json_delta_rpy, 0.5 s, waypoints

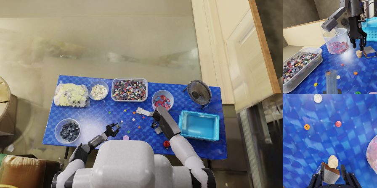R 330 -132 65, 0 2 -100, 87 -50 -1, 36. L 311 125 84, 62 -73 -29, -79 -56 -25, 25. Camera 58 -22 1419, 34 -2 -94, -2 -100 1

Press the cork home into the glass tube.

{"right": {"position": {"x": 0.9, "y": -3.6, "z": -12.2}, "rotation": {"roll": -1.1, "pitch": -0.1, "yaw": -0.4}, "grip": 0.59}, "left": {"position": {"x": -0.1, "y": 0.0, "z": -0.1}, "rotation": {"roll": 0.0, "pitch": 0.0, "yaw": -0.1}, "grip": 0.00}}
